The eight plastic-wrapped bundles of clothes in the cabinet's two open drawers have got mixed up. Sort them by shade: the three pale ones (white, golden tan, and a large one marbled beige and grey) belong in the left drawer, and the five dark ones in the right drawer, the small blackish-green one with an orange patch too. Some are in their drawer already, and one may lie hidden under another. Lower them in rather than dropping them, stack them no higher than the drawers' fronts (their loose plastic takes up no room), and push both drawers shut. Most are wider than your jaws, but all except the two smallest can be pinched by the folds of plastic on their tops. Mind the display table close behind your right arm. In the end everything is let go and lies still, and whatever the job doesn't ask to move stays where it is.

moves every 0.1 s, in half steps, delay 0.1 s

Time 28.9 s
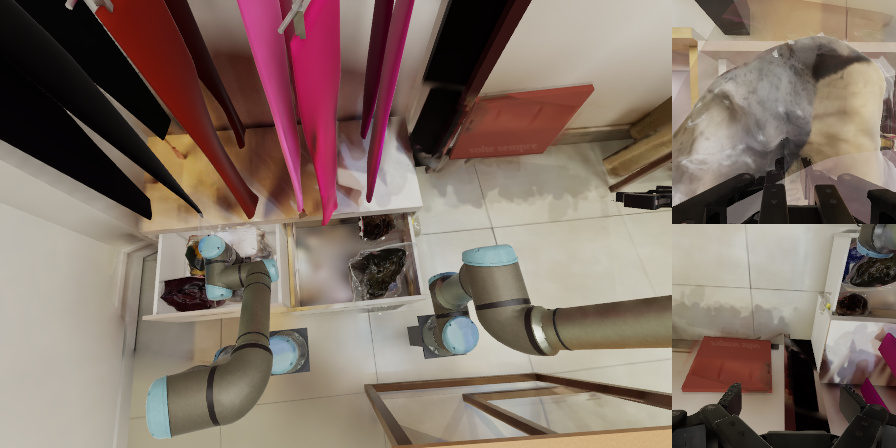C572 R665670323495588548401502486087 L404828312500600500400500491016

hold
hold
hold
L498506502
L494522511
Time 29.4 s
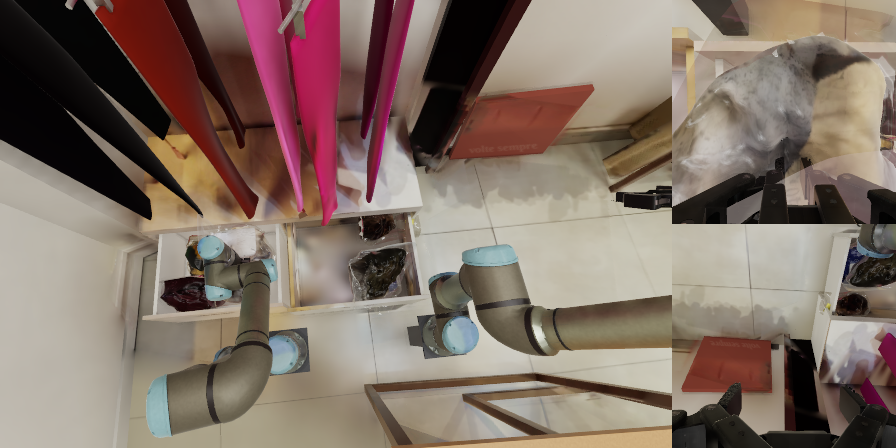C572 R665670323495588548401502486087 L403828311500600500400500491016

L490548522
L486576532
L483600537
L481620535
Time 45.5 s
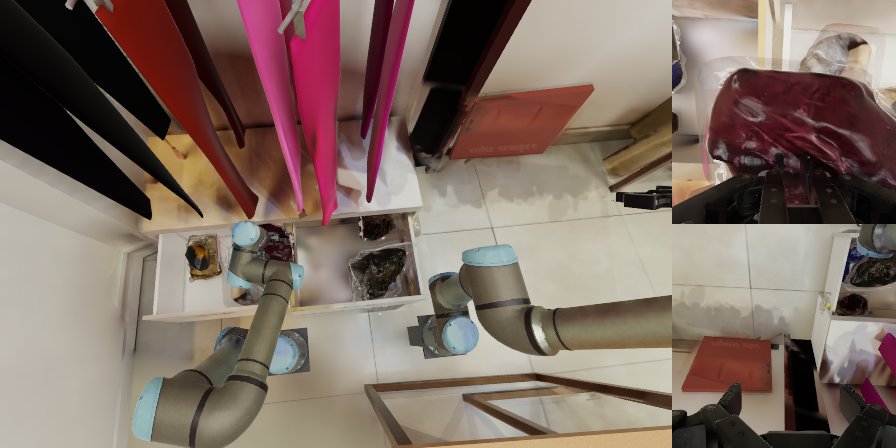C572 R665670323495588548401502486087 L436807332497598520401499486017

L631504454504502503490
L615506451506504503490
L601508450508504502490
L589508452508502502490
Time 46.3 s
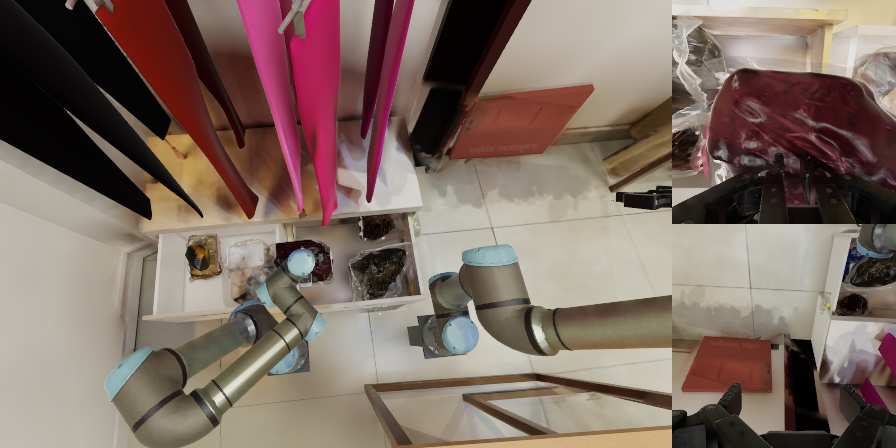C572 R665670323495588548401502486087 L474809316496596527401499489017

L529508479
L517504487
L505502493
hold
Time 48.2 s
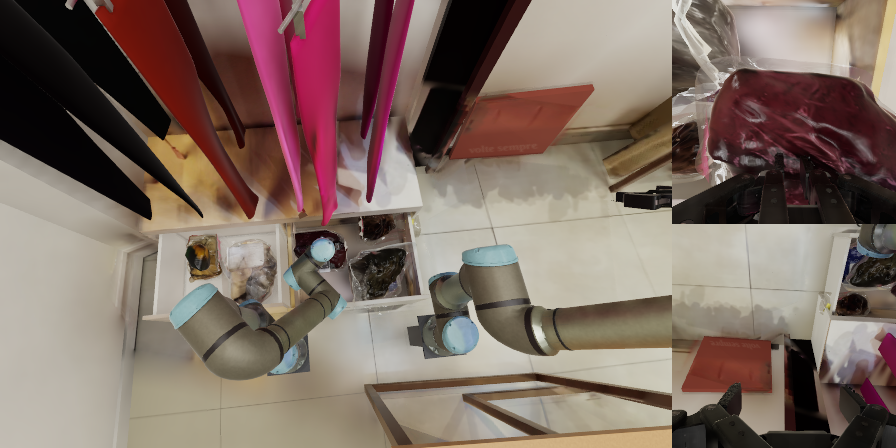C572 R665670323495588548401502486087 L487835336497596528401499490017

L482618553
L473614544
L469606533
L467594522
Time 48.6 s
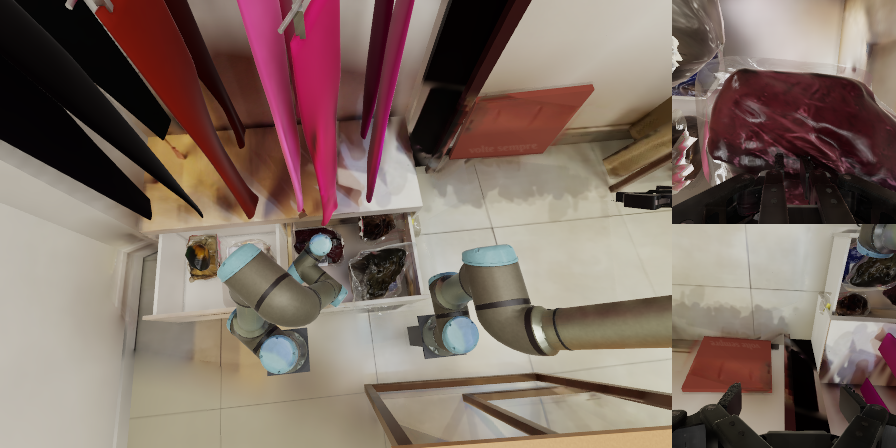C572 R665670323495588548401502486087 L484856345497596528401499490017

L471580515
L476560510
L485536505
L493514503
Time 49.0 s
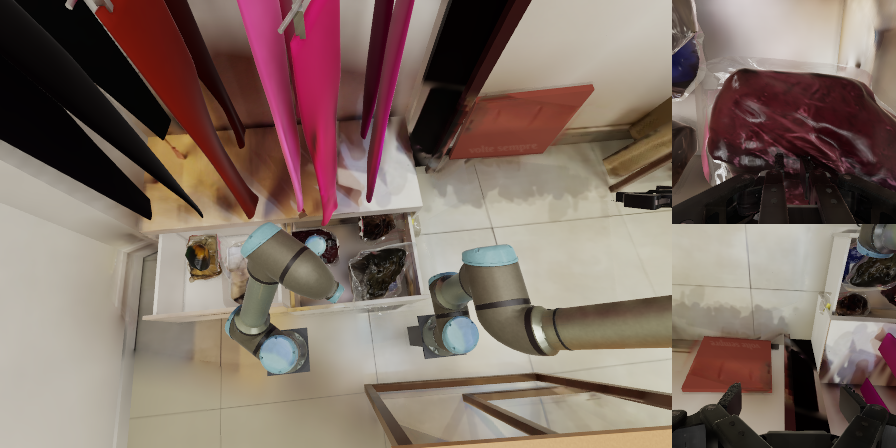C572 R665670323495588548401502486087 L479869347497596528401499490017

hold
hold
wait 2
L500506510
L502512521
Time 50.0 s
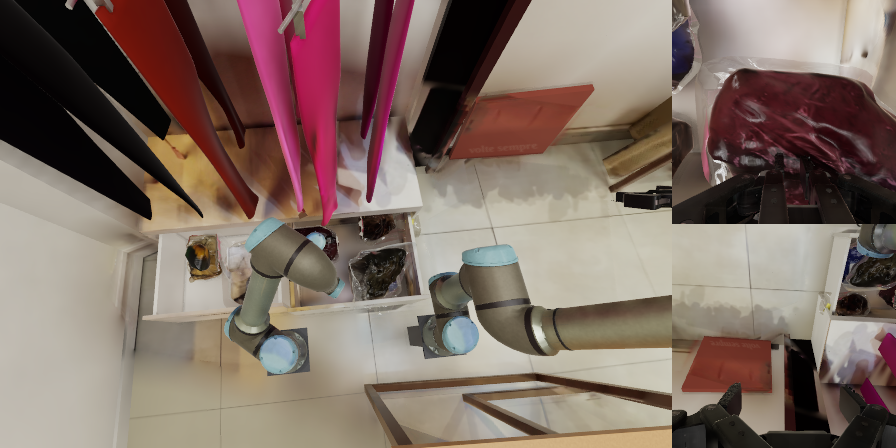C572 R665670323495588548401502486087 L478873352497596528401499490017

L501524504
L500520500
L500516500
L500506500502500500521
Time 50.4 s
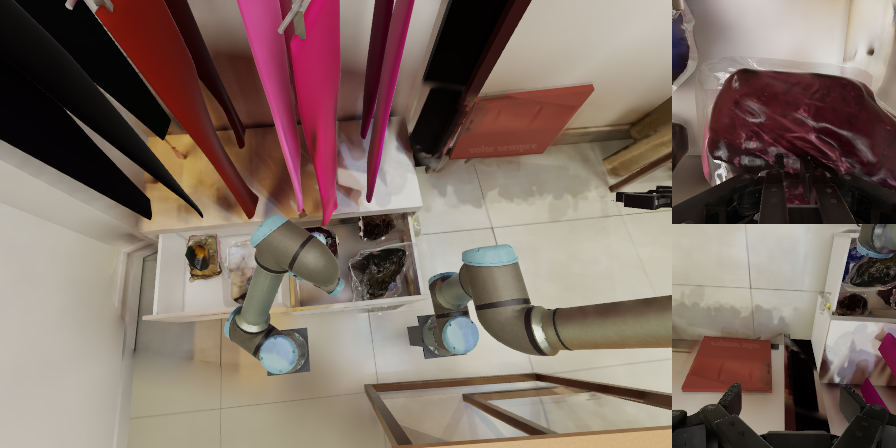C572 R665670323495588548401502486087 L478877353497596528401500490017

L500504500502500500521
L498502498500500500521
L500502498500500500513
hold
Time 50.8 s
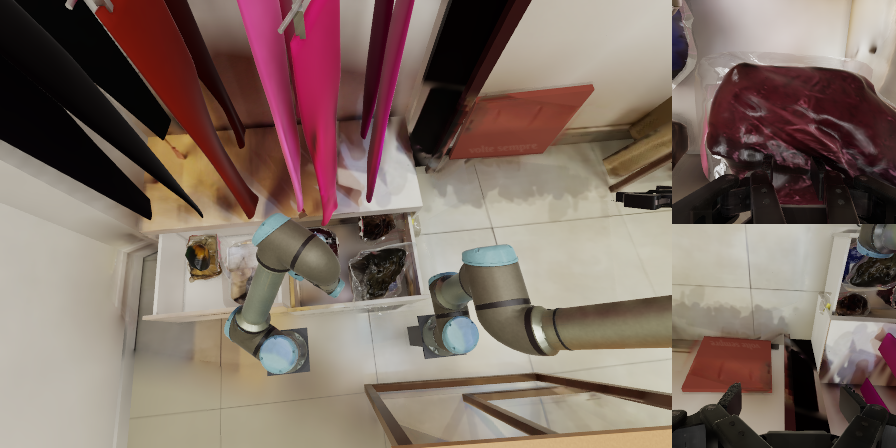C572 R665670323495588548401502486087 L478878353497596529401500490038

hold
hold
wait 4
L500474500
L500448500
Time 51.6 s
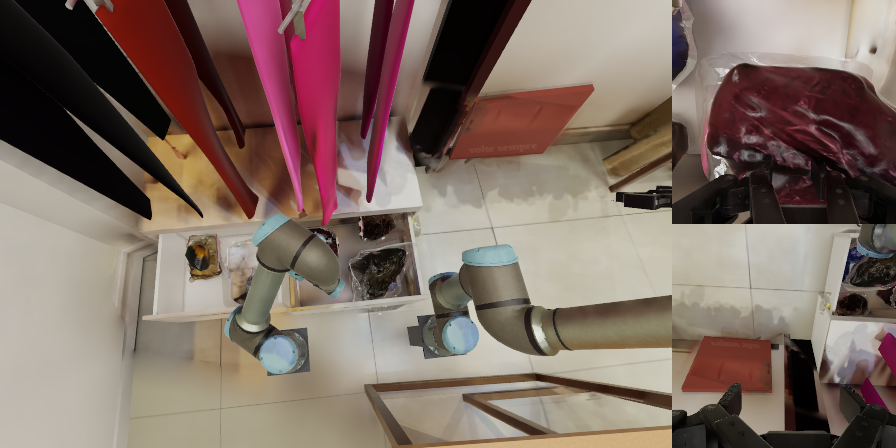C572 R665670323495588548401502486087 L478878353497596529401500490038

L523420484500500500530
L545416468500500500530
L568412452500500500529
L573412449500500498516
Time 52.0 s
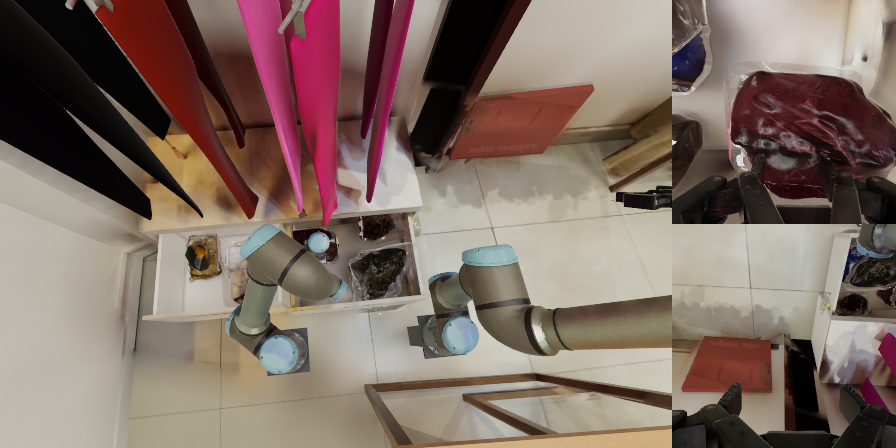C572 R665670323495588548401502486087 L483865349496596528401499490057

L578410446500500498505
L578410446
L549442467
L521474486
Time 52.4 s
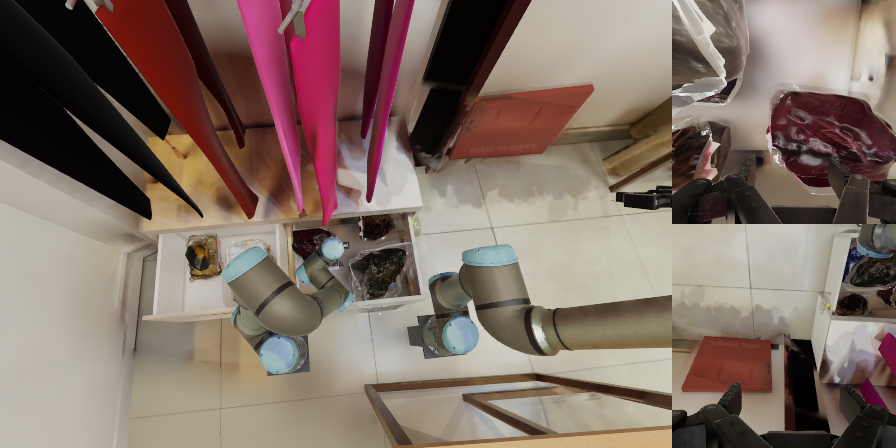C572 R665670323495588548401502486087 L497849339497596528401500490068

hold
hold
L532506494496500499500
L610518470485500495500
L705532430469502492500
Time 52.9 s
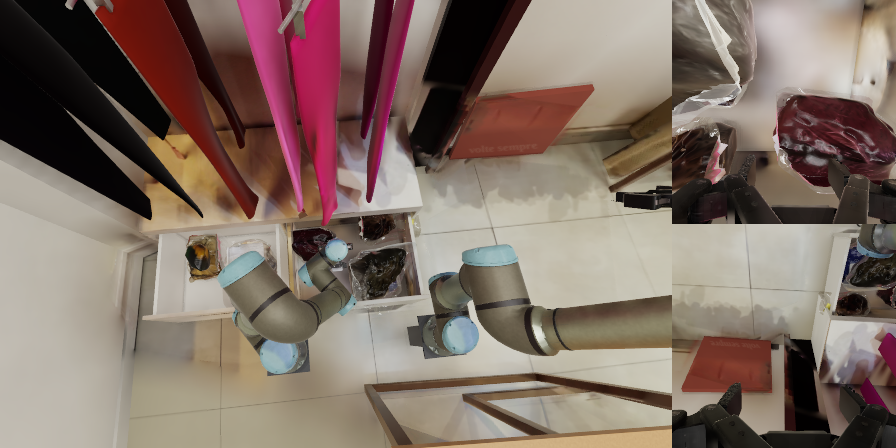C572 R665670323495588548401502486087 L501849337497596527401500490068

L754538388458500494500
L735534370458500498500
L663522395469498502500
L576510445485500501500
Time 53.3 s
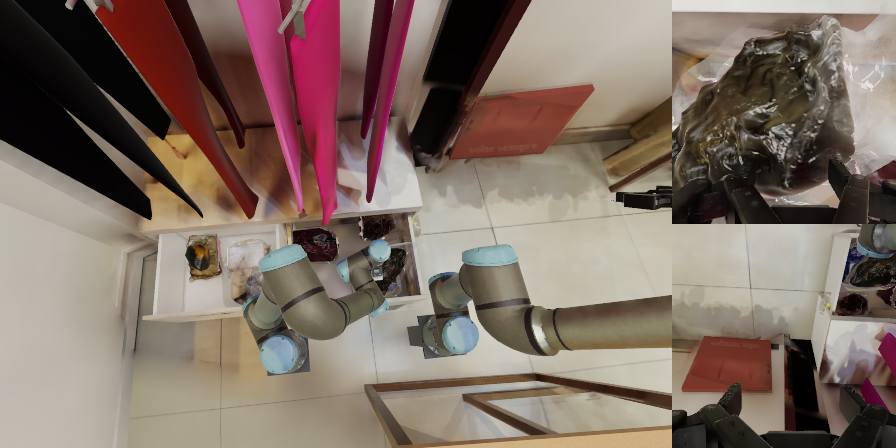C572 R665670323495588548401502486087 L542855319500600504401501490068

L521502486
hold
hold
hold
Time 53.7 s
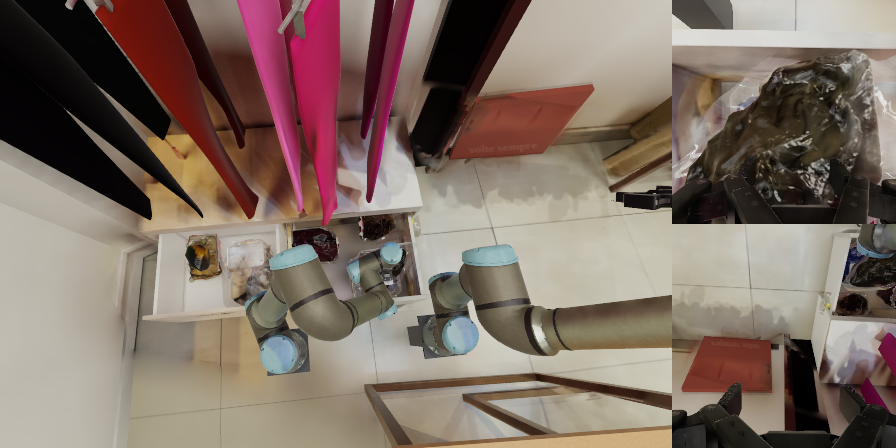C572 R665670323495588548401502486087 L548855314500600500401500490068

L500508502500498500500
L498518502500496500500
L498526502
L496528501500496500500
L498528502
L498528502
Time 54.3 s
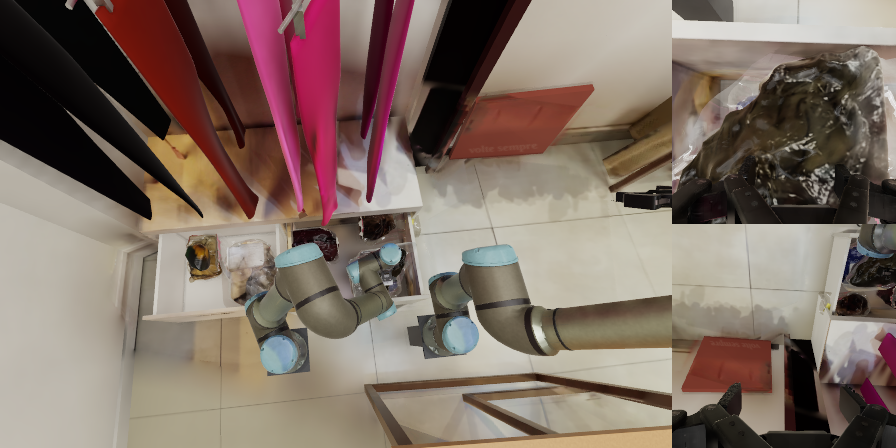C572 R665670323495588548401502486087 L548860315500600500401500488068

L498522502
L496518501
L496510501500498500460
L498506500500498500460
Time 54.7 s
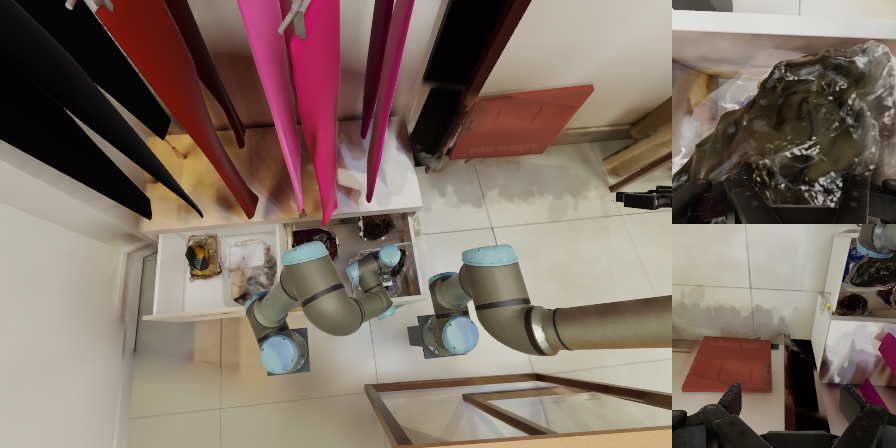C572 R665670323495588548401502486087 L547863315500600500401500487068

L498500500500498500460
L498500500500500500460
L498500500500500500463
L498502500500500500474
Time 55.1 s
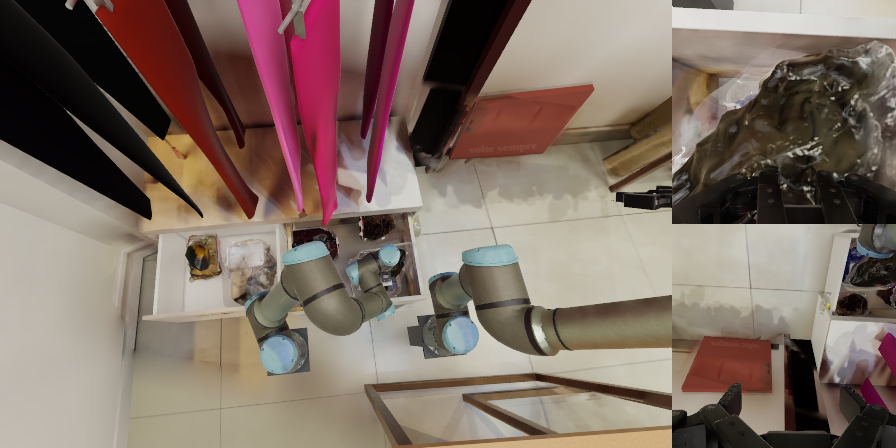C572 R665670323495588548401502486087 L547863315500600500401500487022

L498502500500500502482
L498502500500500502482
L498502500500500502483
hold
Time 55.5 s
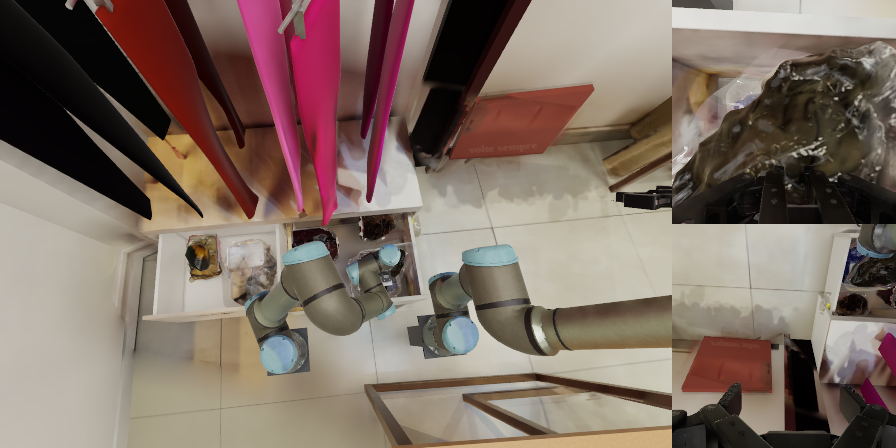C572 R665670323495588548401502486087 L547863315500600500401500487017

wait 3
L490484498
L482466497
L455448489500502500490
L435442487
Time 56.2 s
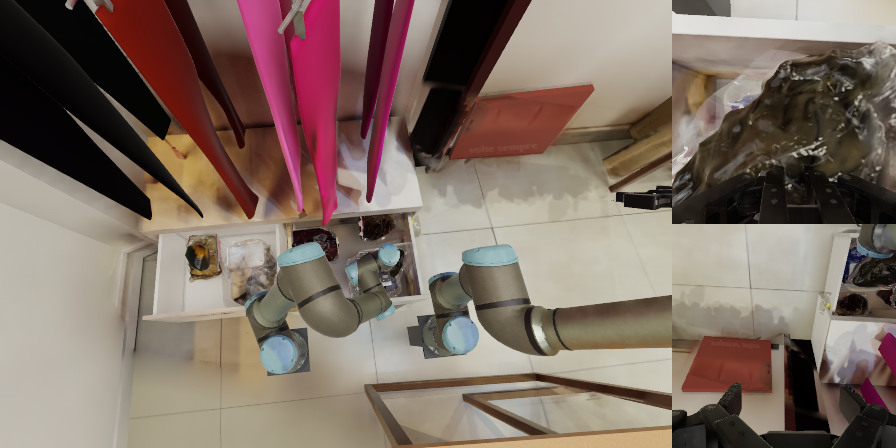C572 R665670323495588548401502486087 L545860314499600500401499487017

L414438481500504498490
L410434479500506500490
L442456485
L475480493
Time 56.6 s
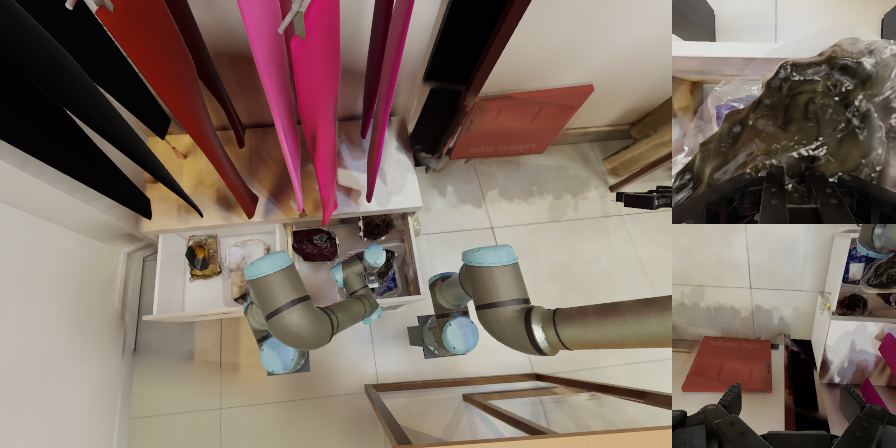C572 R665670323495588548401502486087 L531849311499600500401499490017

hold
hold
L479510502
L429532500
L365556494
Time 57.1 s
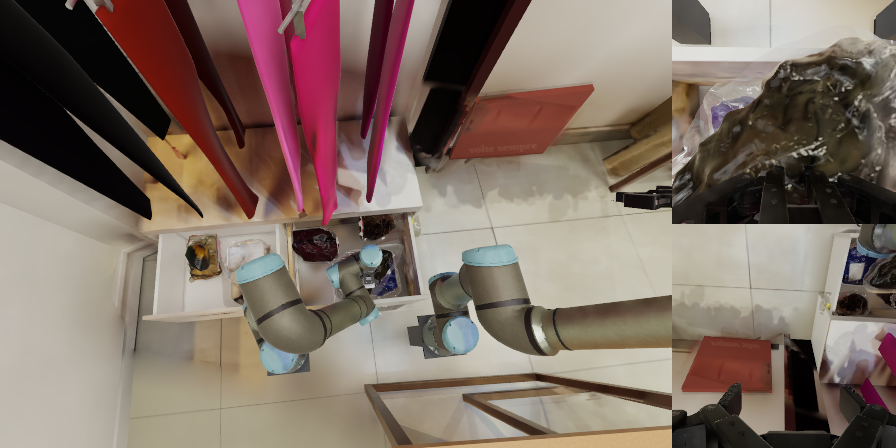C572 R665670323495588548401502486087 L527849310499600500400499490017

L324566482
L328556471
L377536472
L442516485
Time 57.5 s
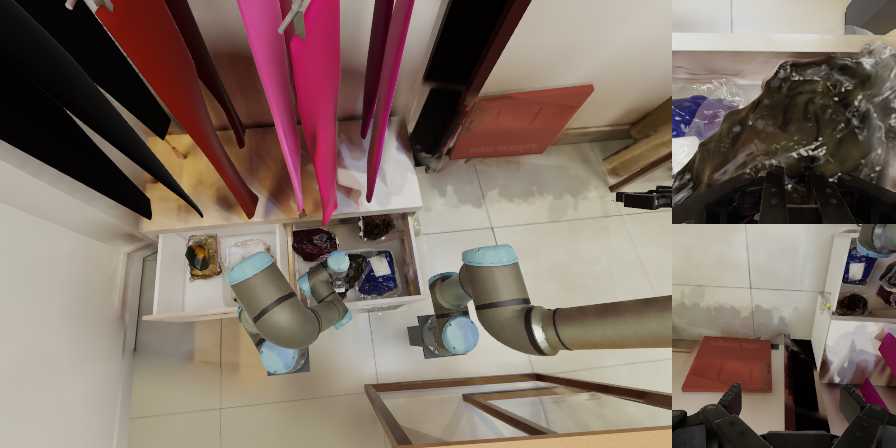C572 R665670323495588548401502486087 L499859307499600500400499490017

L486504497
hold
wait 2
L500510502
L499538506
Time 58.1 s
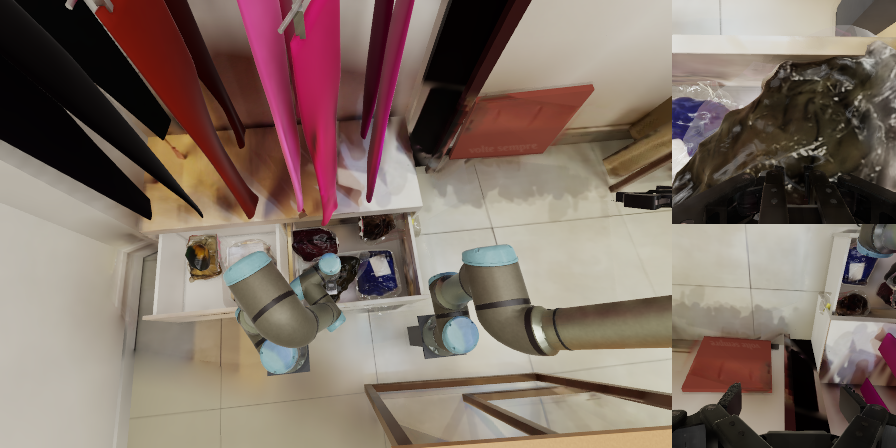C572 R665670323495588548401502486087 L495861306499600500400499490017

L494574509
L487602506
L479608502
L476596495
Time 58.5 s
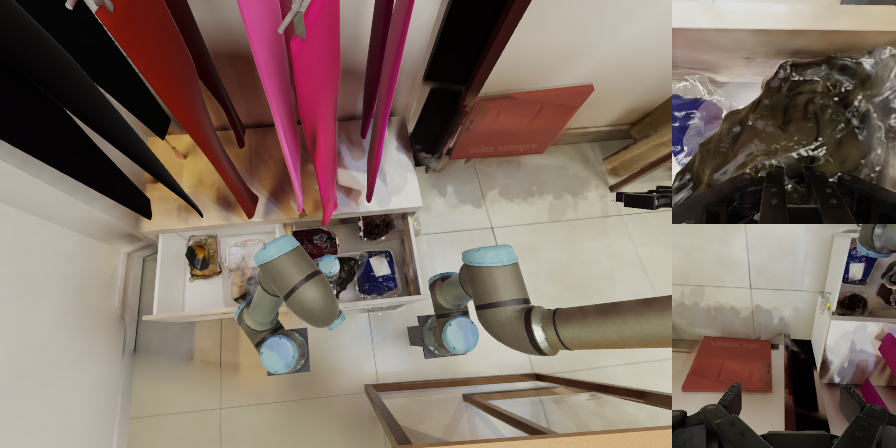C572 R665670323495588548401502486087 L493874307499600500400499490017

L481566494
L491530496
L496508499
hold
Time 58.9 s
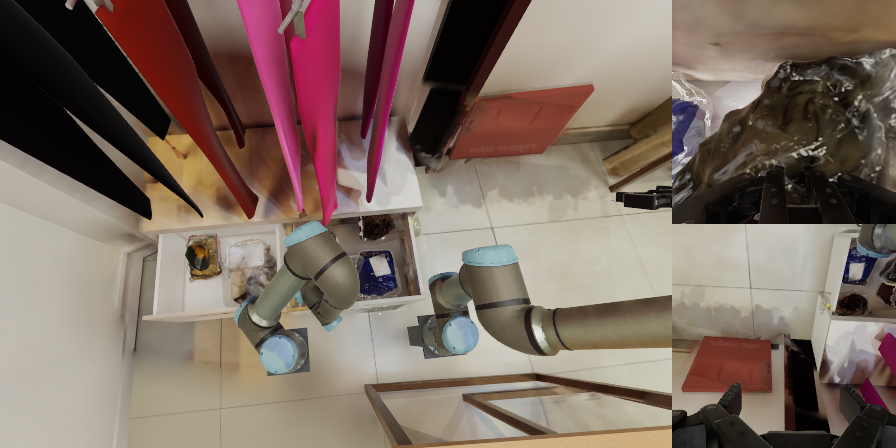C572 R665670323495588548401502486087 L490885306499600500400499490017

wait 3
L500504500
L500508500
L500512500
L502512500
L500508500500500498522
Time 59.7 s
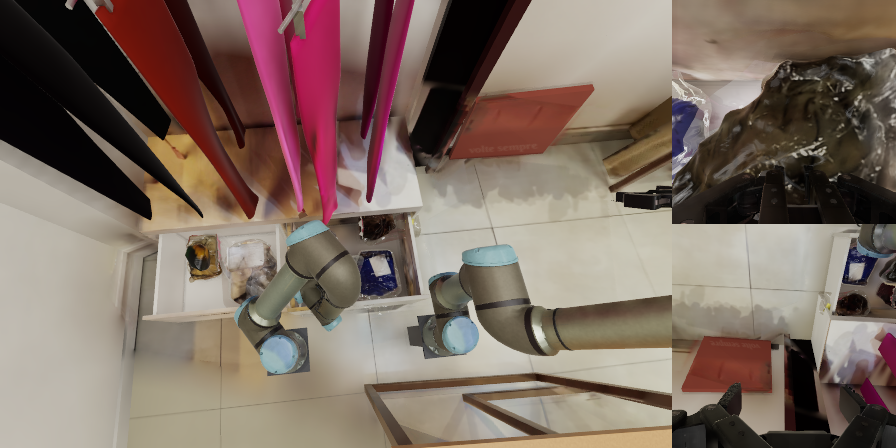C572 R665670323495588548401502486087 L490886306499600500400499490017

L500502500500500498522
L500500500500500500522
L498500500500500502513
hold
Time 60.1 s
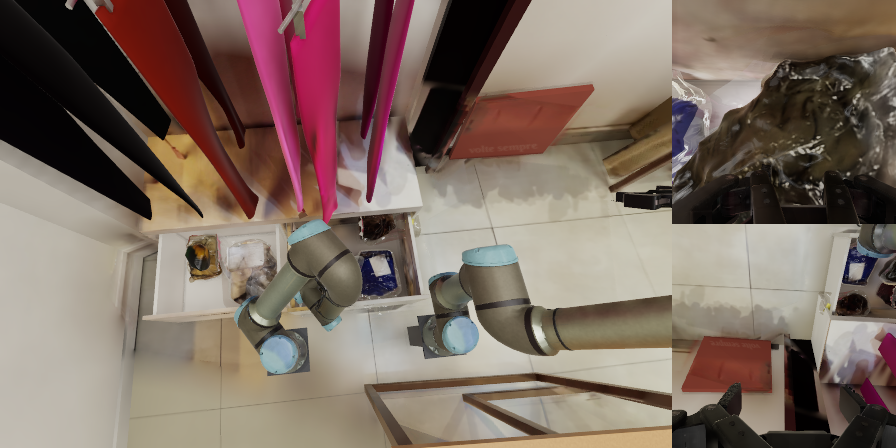C572 R665670323495588548401502486087 L490887306500600500400500490038

hold
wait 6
L500476498
L500452498
L475430501500500500540
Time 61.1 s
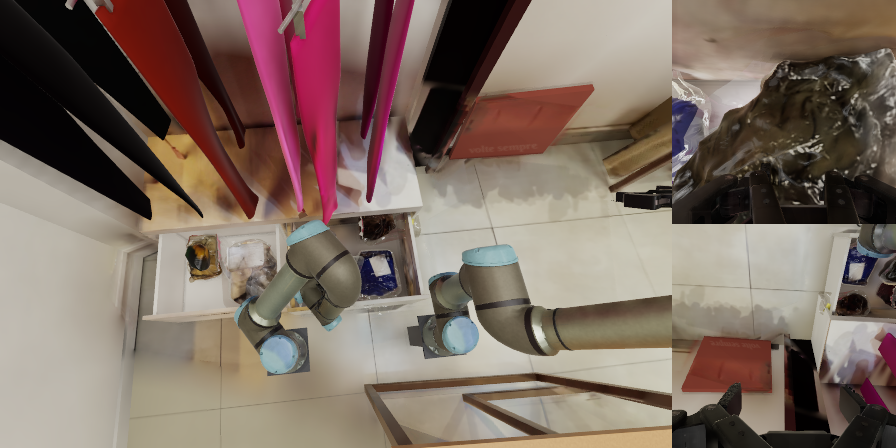C572 R665670323495588548401502486087 L490885306499600500400499490038

L446428504500498500540
L416428504500498500540
L406430502500500500536
L400432503500500500524
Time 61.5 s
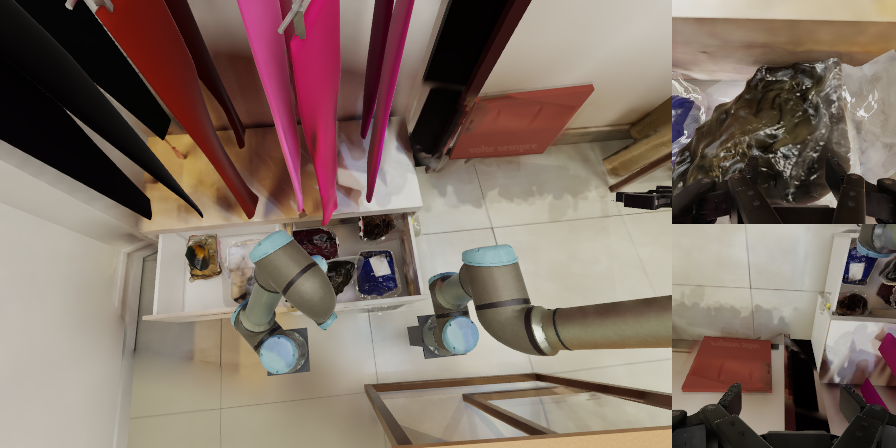C572 R665670323495588548401502486087 L480872307499600500401499490069

L398430503500500498512
L400430503
L398430501
L400430501
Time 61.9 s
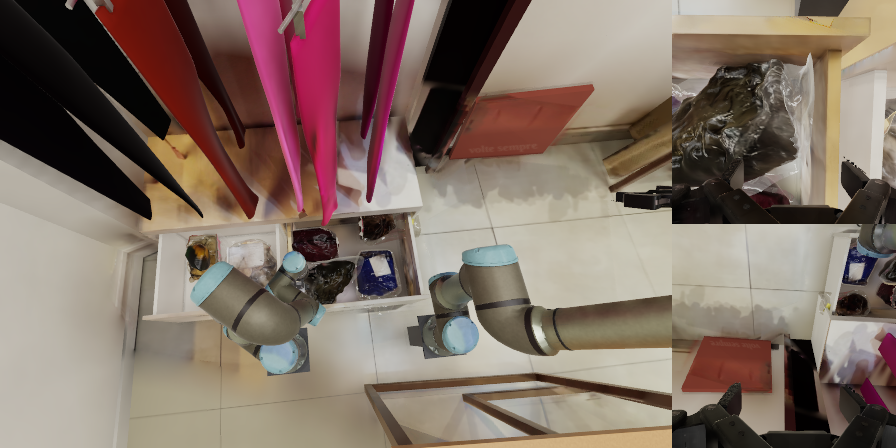C572 R665670323495588548401502486087 L462859307500600500400500490087

L400430503
L402430503
L400430501
L400430499
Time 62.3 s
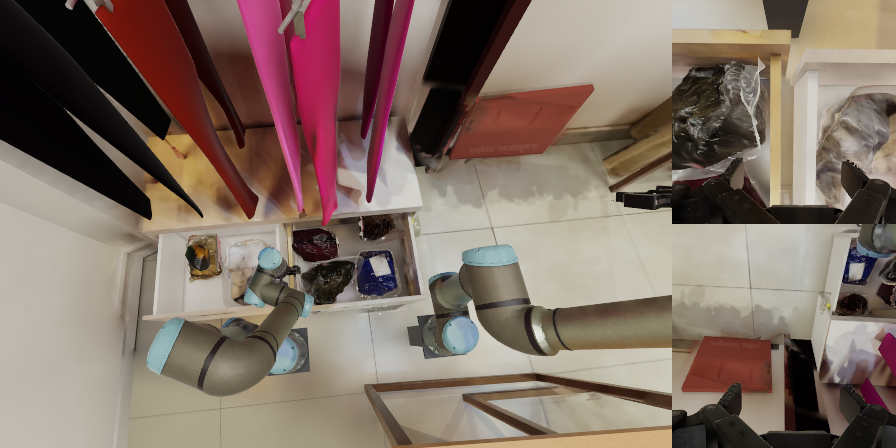C572 R665670323495588548401502486087 L444846307500600500400500490087

L400430499
L437454500
L473480501
hold
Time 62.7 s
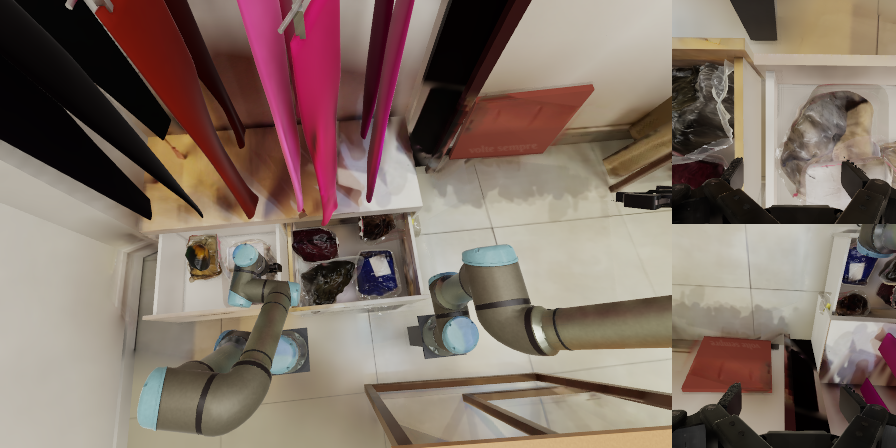C572 R665670323495588548401502486087 L429836307500600500400500490087

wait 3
L497500507
L483496525
L461494554
L433496581
